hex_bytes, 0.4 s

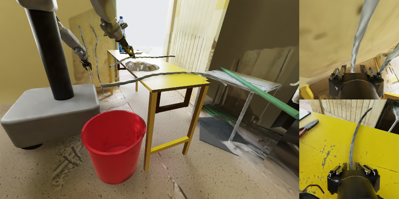R -113 185 1029, 46 76 46, 74 -4 -67, 24. L -706 462 1515, -2 85 52, 97 -11 21, 41. Camera 199, 4 47 88, 100 -7 0

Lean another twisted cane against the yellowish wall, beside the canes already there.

7FA809802800800800FFF7FE7F17FE800800800855
